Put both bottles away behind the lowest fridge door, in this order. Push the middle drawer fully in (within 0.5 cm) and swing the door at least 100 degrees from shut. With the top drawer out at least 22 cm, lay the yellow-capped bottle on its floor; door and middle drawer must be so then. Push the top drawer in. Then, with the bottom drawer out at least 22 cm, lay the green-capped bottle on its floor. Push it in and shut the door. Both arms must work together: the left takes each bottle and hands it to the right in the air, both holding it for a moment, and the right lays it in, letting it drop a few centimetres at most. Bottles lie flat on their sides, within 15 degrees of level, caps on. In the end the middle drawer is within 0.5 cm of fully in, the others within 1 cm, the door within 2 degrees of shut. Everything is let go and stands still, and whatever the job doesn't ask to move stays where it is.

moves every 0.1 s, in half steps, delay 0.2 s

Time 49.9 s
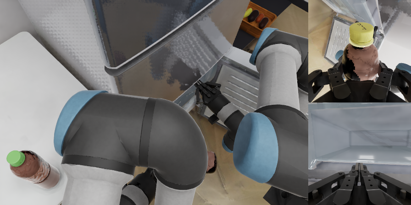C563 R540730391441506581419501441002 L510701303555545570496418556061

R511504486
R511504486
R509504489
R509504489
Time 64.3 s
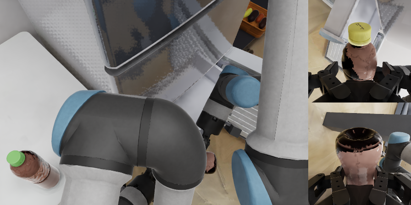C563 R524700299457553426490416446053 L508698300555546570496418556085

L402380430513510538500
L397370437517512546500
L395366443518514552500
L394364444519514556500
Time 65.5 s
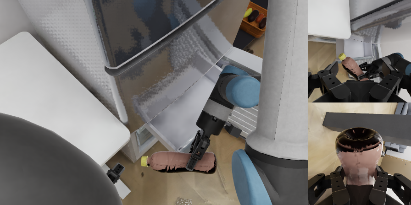C563 R524700299457553426490416446053 L472652280534557574553423535085

L445432467509508530500
L469462478505504517500
L484482488503502510500
L492492494
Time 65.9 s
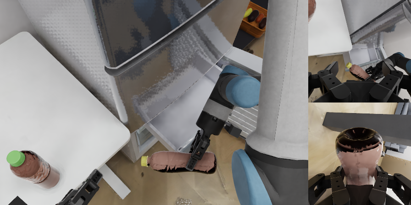C563 R524700299457553426490416446053 L464641275528559576566431529085

L497498498
hold
hold
hold
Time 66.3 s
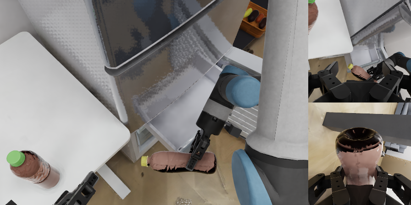C563 R524700299457553426490416446053 L462639274527559576569433528085

hold
R516518538507500495490
R559558638529504479490
R627600768553508458490
R621592751549508460490
R601570702540508468490
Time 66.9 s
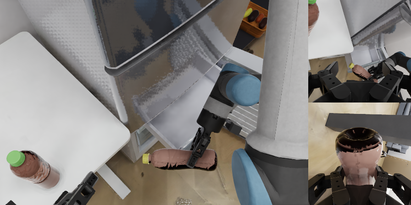C563 R528704307459559430486420441053 L462640274526559576569433528085

R649570757549514457490
R620550697537512466490
R671550755549520454490
R637534697538516464490
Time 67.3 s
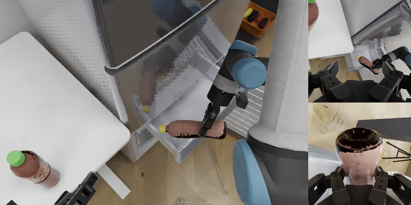C563 R543714337468578446472438427053 L462640274527559576569433528085

R636526683536516464490
R597514625524512476490
R564510581515508484490
R538506545507506491490
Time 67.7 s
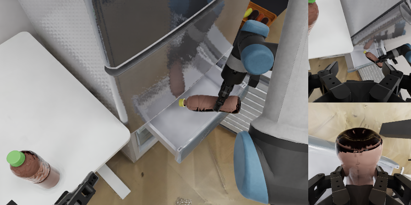C563 R558717359477588459460453421053 L462640274527559576569433528085

R520504523504504495490
R511504511
R506504505
R503502502
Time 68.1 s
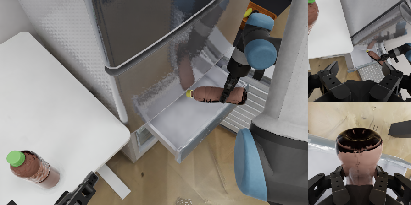C563 R563718366481591464455459420053 L462640274527559576569433528085

R503502500
hold
hold
hold
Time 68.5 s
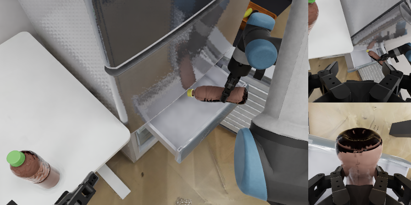C563 R564718367481592465455460420053 L462640274527559576569433528085

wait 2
R491504508504506498490
R486510517508512496490
R481514528512518494490
R477516533513522493490
R474518536515524494490
R472520536515526494490
R470520538515526494490
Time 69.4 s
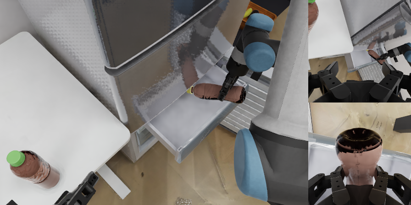C563 R562720370481594471447465422053 L462640274527559576569433528085

R470520538516526492490
R472522539517524495490
R472522539518524499490
R473524540519522502490
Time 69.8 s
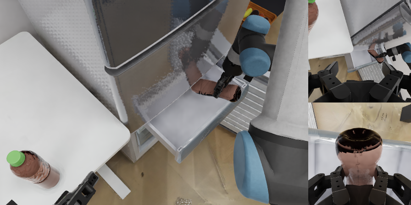C563 R559722375481596479438472427053 L462640274527559576569433528085

R473526540520522503490
R475526539522520507490
R475528539524518509490
R475528539524518509490
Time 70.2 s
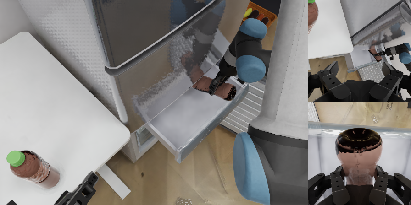C563 R557725379479597489432477431053 L462640274527559576569433528085

R476528537524518509490
R478532534527514511490
R479534530532508515490
R479538527536504516490
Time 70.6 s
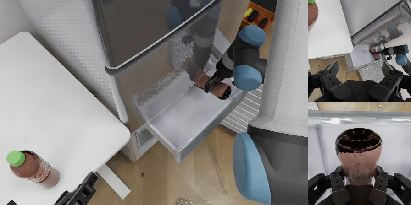C563 R554729384475597500427481434053 L462640274527559576569433528085

R480538522539502515490
R481540521539500515490
R481540518539498515490
R486542512534498512490
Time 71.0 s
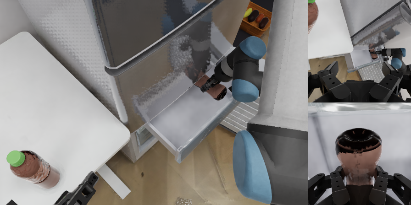C563 R552733387470594513427486433053 L462640274527559576569433528085

R491544508528498507490
R496544502519498502490
R501546498512500497490
R504546495508500496490
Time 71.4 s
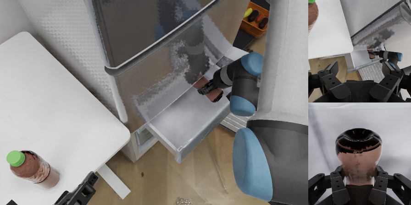C563 R550738388465590526428492431053 L462640274527559576569433528085

R505546494505500494490
R506548492503500492490
R506546492503500492490
R506546492502500491490
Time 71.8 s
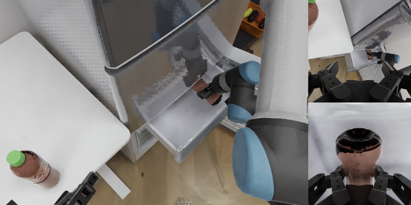C563 R551745387467590529428496431053 L462640274527559576569433528085

R505544491502500491490
R502532494502500494527
R500520497501498496527
R498510499501498498527
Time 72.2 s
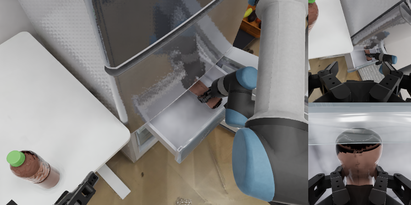C563 R552749386470590530428498431053 L462640274527559576569433528085

R499504502501498498527
R499502502501500498521
R497500500501500498507
R507470491
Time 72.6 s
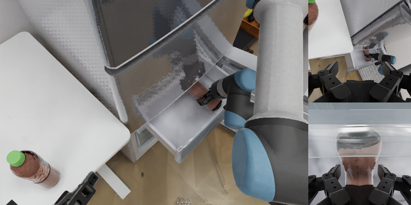C563 R552751386471591530428500431080 L462640274527559576569433528085

R516440480
R539404460502500501487
R562376444502500501487
R585368427502500504461
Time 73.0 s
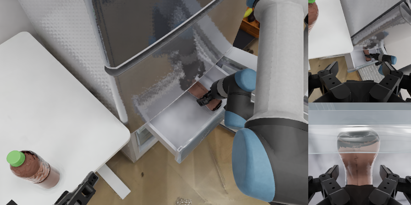C563 R553749385471591530428500431079 L462640274527559576569433528085

R571394439502500504461
R583398430502500504473
R591400424505500504460
R605392415505500504463
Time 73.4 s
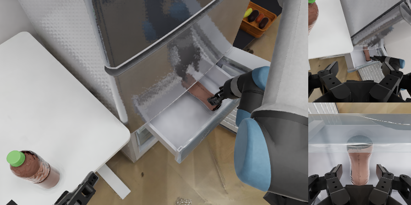C563 R561735378470590531428500430059 L462640274527559576569433528085

R586414430505500504475
R561436451503502502475
R535462472502502501487
R518478486
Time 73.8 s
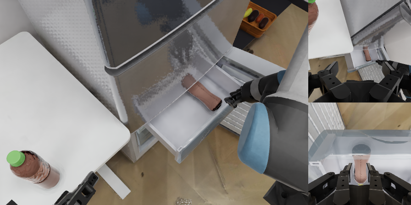C563 R572724369469590532428500430022 L462640274527559576569433528085

R508488493
R504492498
R503494500
hold
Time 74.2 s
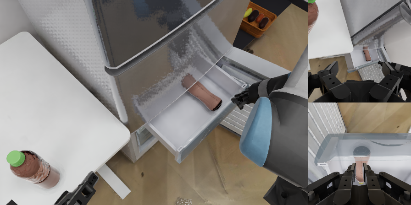C563 R575721366469589533428500431015 L462640274527559576569433528085

hold
hold
hold
hold
